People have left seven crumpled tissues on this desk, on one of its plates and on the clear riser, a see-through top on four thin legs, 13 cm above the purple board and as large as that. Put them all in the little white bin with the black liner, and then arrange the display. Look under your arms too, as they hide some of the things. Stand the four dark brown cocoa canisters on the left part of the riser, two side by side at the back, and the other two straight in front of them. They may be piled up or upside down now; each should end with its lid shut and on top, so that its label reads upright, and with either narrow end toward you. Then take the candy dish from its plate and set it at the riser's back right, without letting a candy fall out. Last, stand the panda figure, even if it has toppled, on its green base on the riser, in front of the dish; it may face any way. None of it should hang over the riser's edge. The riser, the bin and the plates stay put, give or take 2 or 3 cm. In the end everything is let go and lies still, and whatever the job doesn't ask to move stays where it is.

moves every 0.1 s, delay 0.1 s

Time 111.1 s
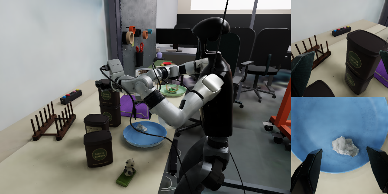C522 R496614453494587451400499510073e536570501 L457566446442520579581500559085e521581395

R501499499
hold
hold
R501496500497501500500
R501493500495502500500
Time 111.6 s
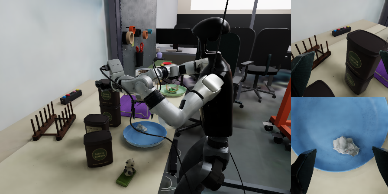C522 R496614453494587451401499510076e536570502 L457566446442520579581500559085e521581395

R502489499491503501500
R502487499489504502500
R503482499485505503500
R503478498483506503500
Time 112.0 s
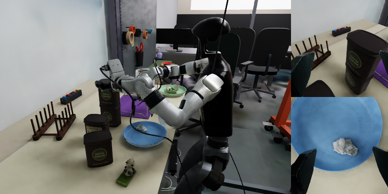C522 R496611453490581442401498515076e538572506 L457566446442520579581500559085e521581395

R504474498480507503500
R504472497480507504500
R506470496480508504500
R507469494481509503500
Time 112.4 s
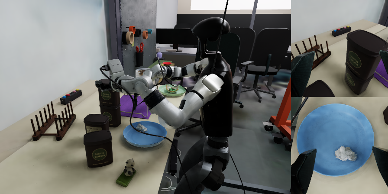C522 R497602453479564426404499526076e544577512 L457566446442520579581500559085e521581395

R510470492484511501500
R513472490488513499500
R515481489495513497500
R515489490500512495500
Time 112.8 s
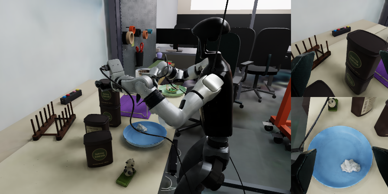C522 R500593451468552421408503539076e546582513 L457566446442520579581500559085e521581395

R509504495505513494500
R505515500508513493500
R498529506512513493500
R494535510514513493500
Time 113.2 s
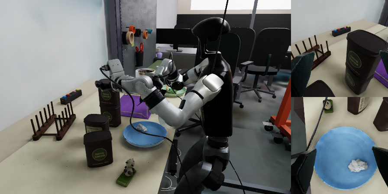C522 R502595449459559431417506555076e544586505 L457566446442520579581500559085e521581395

R494529509511509495500
R498526505509505495500
R497524503508504496500
R496524504508504497500
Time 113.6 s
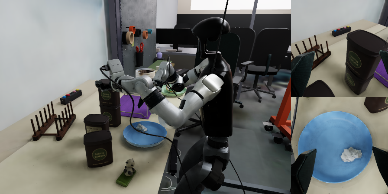C522 R499603452455568442423503564076e544587503 L457566446442520579581500559085e521581395

R498518503506503497500e500497504
R499515502504502498500e500496506
R501513499503501497500
R500512498503501498500
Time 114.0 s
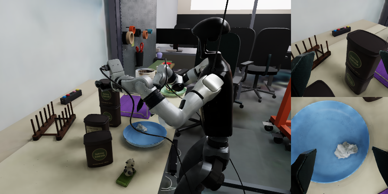C522 R497609454454573450427501568076e544587504 L457566446442520579581500559085e521581395

R500511500504501498500
R500508500503501499500e499495505
R499508501503501499500e498493507
R502509498502500498500
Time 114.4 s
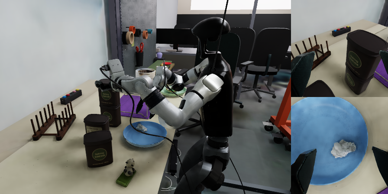C522 R496611455453576454429498570076e543586504 L457566446442520579581500559085e521581395

R502509498
R502505498
R502503499
R502502499
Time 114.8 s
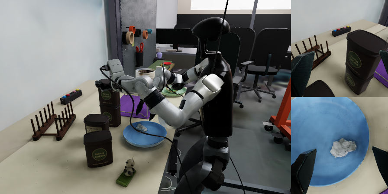C522 R496613455454577455429499570076e543585504 L457566446442520579581500559085e521581395

R502502498
R502502499
R502502499
R502501499
R502501499
R502501499
R502501499
R502501499
R502501499
R502501499
R502501499
R502501499
R501501499
R501501499
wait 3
R499507498
R497514497
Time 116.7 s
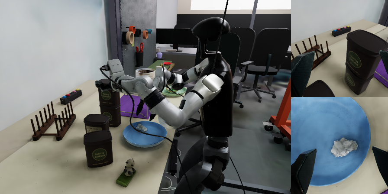C522 R496614454455577455428499569076e543585504 L457566446442520579581500559085e521581395

R495520498
R495522499
R495519499
R496514499
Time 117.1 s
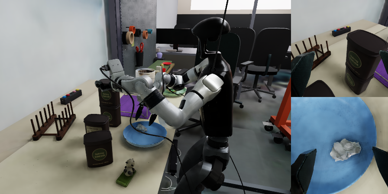C522 R495619453455577454428499569076e544586504 L457566446442520579581500559085e521581395

R497511499
R498510499
R498510500
R498509500
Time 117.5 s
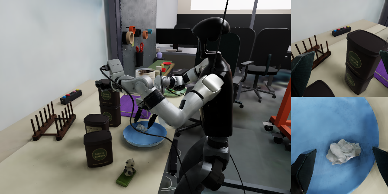C522 R494623452455577454428499569076e544587504 L457566446442520579581500559085e521581395

R499509500
R499510501
R499509500
R499507501501501499460
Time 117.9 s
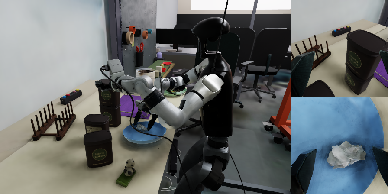C522 R493625452455576454428499569076e544587504 L457566446442520579581500559085e521581395

R500505502501501499460
R501503502501501500460
R501502501500501500460
R501501501500500500460
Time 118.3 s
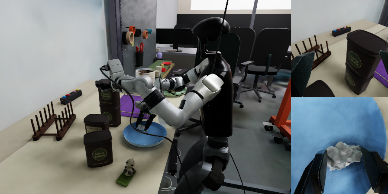C522 R493626452454577455428498570045e544588503 L457566446442520579581500559085e521581395

R501501500500500500460
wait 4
R501494498
R502487497
R502475496
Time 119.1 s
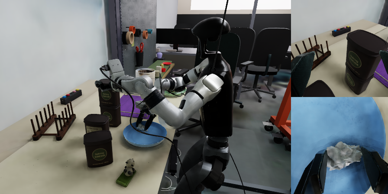C522 R493625453454578457429497570045e544587503 L457566446442520579581500559085e521581395

R501465493498501501490
R495455500496503505490
R489449508495505508490
R485449513494505510490
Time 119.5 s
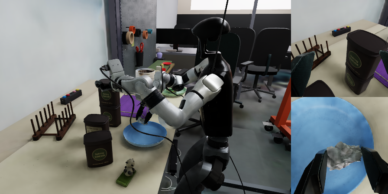C522 R492611452449573455431496572045e542585503 L457566446442520579581500559085e521581395

R484453515493506510490e496482515
R485458525493508510490e502484522
R488459531493510509490
R493467534494510508490
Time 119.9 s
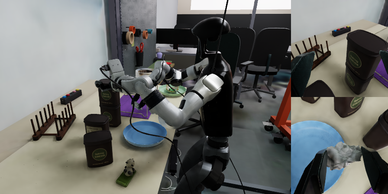C522 R486597461436564457440493580045e543580509 L457566446442520579581500559085e521581395

R497474536495510506490
R499479537496510505490e516492526
R499485523497506504490e512490520
R500488523496506503490
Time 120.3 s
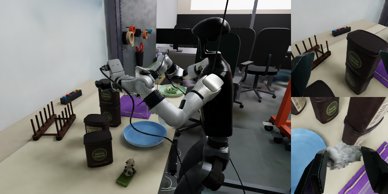C522 R485590474428559464450492586045e547579515 L457566446442520579581500559085e521581395

R501488526496507503490
R501486538496510504490
R500488525497506504490
R500489526497507503490
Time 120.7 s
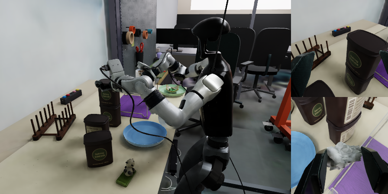C522 R486587485422555469459493591045e553577522 L457566446442520579581500559085e521581395

R501489532497508503490
R502489541497511503490e522492517
R501490527498507503490e516493512
R501490526497507503490
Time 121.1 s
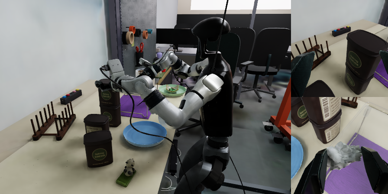C522 R487584497418552477470493595045e559576526 L457566446442520579581500559085e521581395

R502492530497508503490
R502490542497511503490
R500491529498508503490
R501491531498509503490
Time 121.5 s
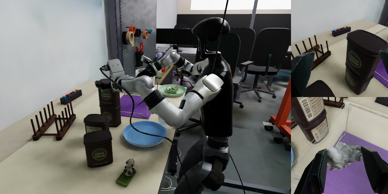C522 R488583506415550482477495597045e564575529 L457566446442520579581500559085e521581395

R502492536498510503490
R503491545498512503490
R501491532498508503490
R502492532498509503490
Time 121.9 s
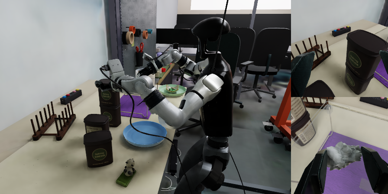C522 R490582517413549490487497599045e568574531 L457566446442520579581500559085e521581395

R503492537498510503490
R504491546498512503490
R502491533499509503490
R502493533499509502490
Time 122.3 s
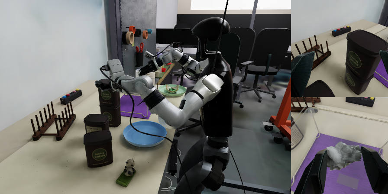C522 R491580530411547499499499600045e572572532 L457566446442520579581500559085e521581395

R504493538499510502490
R505493547499512502490
R504493534499509502490
R504494534499509502490
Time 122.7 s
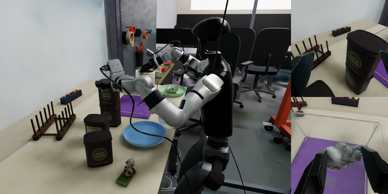C522 R492579540411546507508500600045e574571533 L457566446442520579581500559085e521581395

R505493538499511502490
R506492547500513502490
R505494533500509501490
R506496534500509500490
